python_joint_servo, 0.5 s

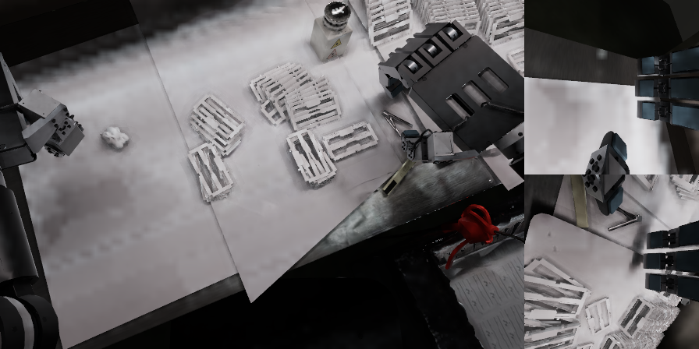R joints 113 -56 -117 -67 -9 -10 21, 543 -198 31, 17 -19 -97, -98 4 -18, 64, tips -109 -59 136, -124 -131 136, -98 -148 137, -74 -168 129. L joints -102 -54 -43 111 59 -95 117, 488 363 119, -9 17 -98, 45 89 12, 43, tips -109 64 133, -109 113 132, -84 132 132, -61 151 125. Camera 288 57 547, 29 -1 -96, -2 -100 0
right.servo_j([1.969, -0.972, -2.049, -1.177, -0.160, -0.171, 0.375])
right.gripper.move(0.064)
right.move_thumb(-0.109, -0.059, 0.136)
right.move_index(-0.124, -0.131, 0.136)
right.move_middle(-0.098, -0.148, 0.137)
right.move_ring(-0.074, -0.168, 0.129)
left.servo_j([-1.780, -0.951, -0.748, 1.942, 1.036, -1.663, 2.047])
left.gripper.move(0.043)
left.move_thumb(-0.109, 0.064, 0.133)
left.move_index(-0.109, 0.113, 0.132)
left.move_middle(-0.084, 0.132, 0.132)
left.move_ring(-0.061, 0.151, 0.125)

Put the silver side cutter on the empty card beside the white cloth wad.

right.servo_j([2.106, -0.856, -2.277, -1.193, -0.113, -0.160, 0.539])
right.gripper.move(0.063)
right.move_thumb(-0.109, -0.059, 0.135)
right.move_index(-0.124, -0.130, 0.136)
right.move_middle(-0.098, -0.149, 0.137)
right.move_ring(-0.074, -0.167, 0.129)
left.gripper.move(0.042)
left.move_thumb(-0.109, 0.063, 0.133)
left.move_index(-0.109, 0.114, 0.132)
left.move_middle(-0.084, 0.131, 0.132)
left.move_ring(-0.061, 0.150, 0.125)
